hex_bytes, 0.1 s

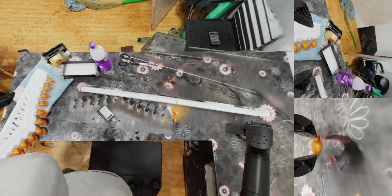R 595 841 0, 54 83 -14, 25 0 97, 39. L -590 600 213, 37 57 74, 90 -1 -44, 92. Camera 854, 0 96 26, 100 0 0

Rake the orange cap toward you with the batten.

7C77FF76F8058057F9FFF800800800800800800000
